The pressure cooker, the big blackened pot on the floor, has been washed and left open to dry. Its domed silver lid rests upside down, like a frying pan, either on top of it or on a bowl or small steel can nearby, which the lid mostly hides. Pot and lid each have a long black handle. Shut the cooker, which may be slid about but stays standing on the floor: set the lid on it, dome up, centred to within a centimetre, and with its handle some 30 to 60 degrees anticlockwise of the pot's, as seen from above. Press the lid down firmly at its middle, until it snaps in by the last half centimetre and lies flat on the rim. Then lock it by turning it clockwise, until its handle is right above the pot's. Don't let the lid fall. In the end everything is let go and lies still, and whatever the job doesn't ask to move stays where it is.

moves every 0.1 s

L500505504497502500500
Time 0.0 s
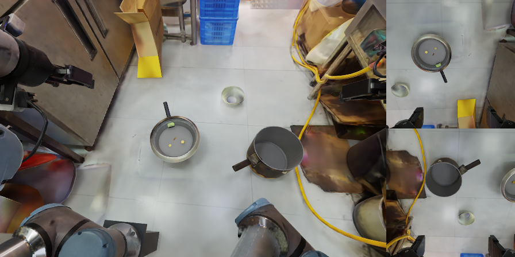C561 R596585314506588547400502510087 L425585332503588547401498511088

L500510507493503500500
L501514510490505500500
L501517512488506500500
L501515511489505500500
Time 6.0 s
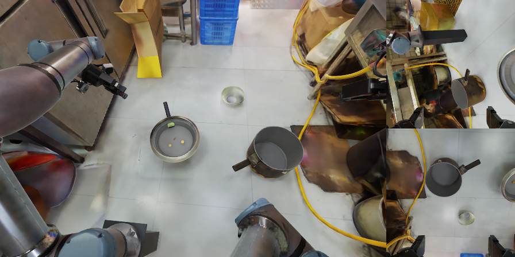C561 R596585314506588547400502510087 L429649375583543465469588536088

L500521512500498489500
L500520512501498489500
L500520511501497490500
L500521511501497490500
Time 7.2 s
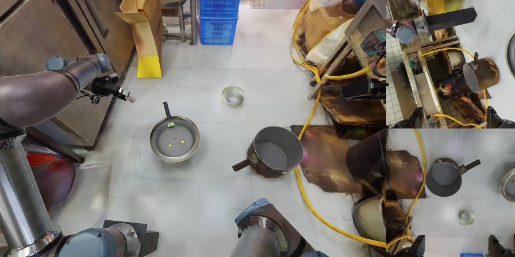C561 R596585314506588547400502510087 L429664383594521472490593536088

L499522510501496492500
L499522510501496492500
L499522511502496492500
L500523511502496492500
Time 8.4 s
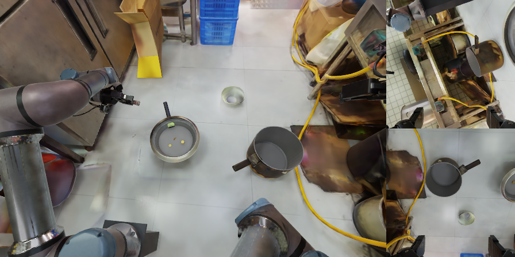C561 R596585314506588547400502510087 L429679390598506483501592539088

L500520509501496495500
L500521509501496496500
L499521509501496496500
L499522509501496496500
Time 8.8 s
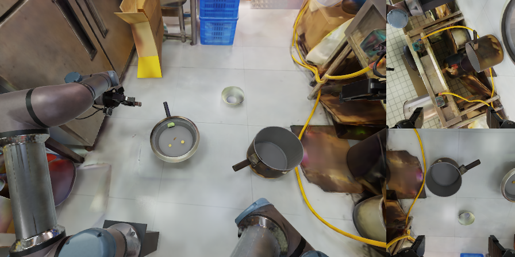C561 R596585314506588547400502510087 L429684392599502486504592540088

L499523509502496496500
L499523509502496496500
L500523509502495496500
L500523509502495496500
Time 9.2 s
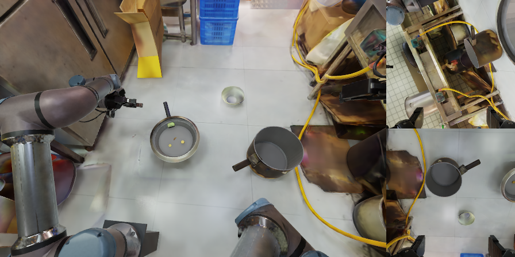C561 R596585314506588547400502510087 L429689394599499490505591541088

L500521509501496497500
L500520508501496497500
L499518507501497497500
L499517507501498498500
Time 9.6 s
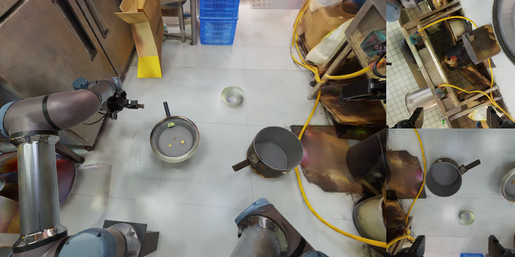C561 R596585314506588547400502510087 L429694396600496493506590543088

L499516506501498498500
L499515506
L500513505
L500512504501498498500
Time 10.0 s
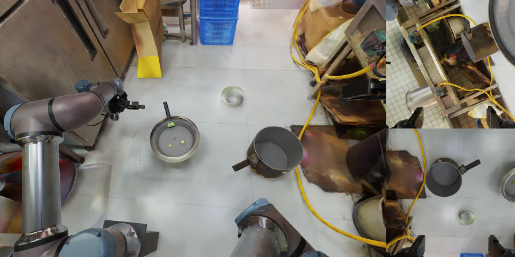C561 R596585314506588547400502510087 L429697397600495494507590543088

L500511504
L500510503
L500509503
L500508503
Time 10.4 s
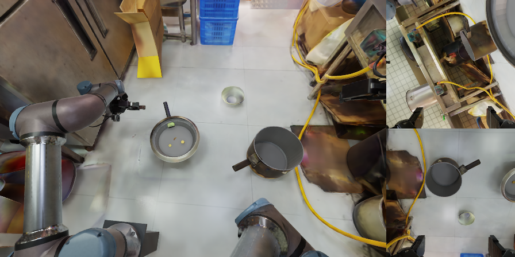C561 R596585314506588547400502510087 L429699398600494495508590544088

L500507503
L500507503500499499500
L500506502
L500506502
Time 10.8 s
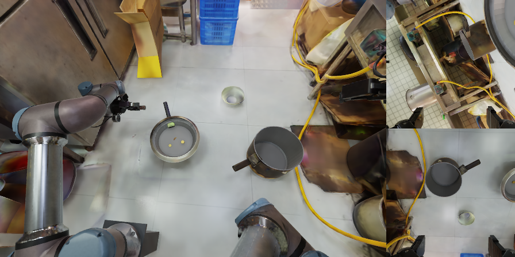C561 R596585314506588547400502510087 L429701399600493496508589544088

L500505502
L500505502
L500505502
L500505501501499499500
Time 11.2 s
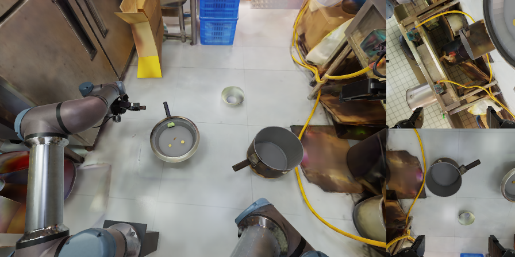C561 R596585314506588547400502510087 L429702399600493496508589544088

L500505501
L500505501
L500504501
L500504502
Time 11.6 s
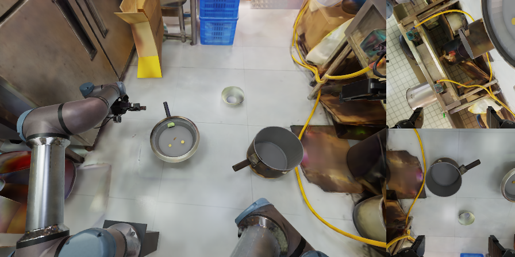C561 R596585314506588547400502510087 L429703400600492497508589545088

L500504502
L500504501
L500503501
L500502500
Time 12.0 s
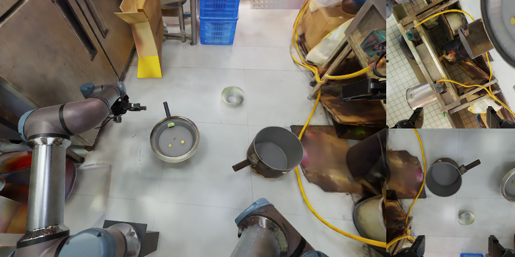C561 R596585314506588547400502510087 L429704400600492497508589545088

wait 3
L502506503500498500500
L505521512501492502500
L508542523503485504500
L509565534504476507500
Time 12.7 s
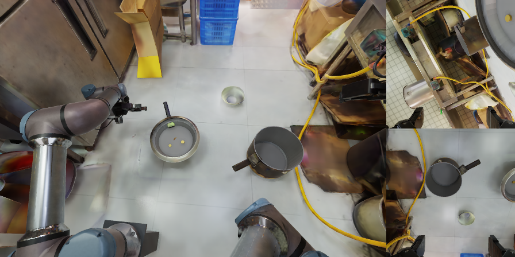C561 R596585314506588547400502510087 L430706402600493500506589546088

L508586542506469510500
L503599546507464513500
L497605545507462515500
L490601539507463516500
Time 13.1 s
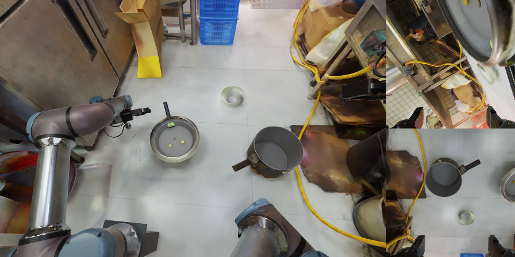C561 R596585314506588547400502510087 L431730413595502530483585549088

L486589531506467515500
L486568521504475512500
L490545512503483508500
L494526506501490505500
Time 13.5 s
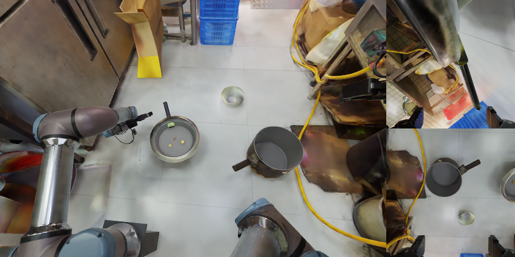C561 R596585314506588547400502510087 L429747419586510550464581546088

L497514503501495503500
L499506501
L500503500
hold
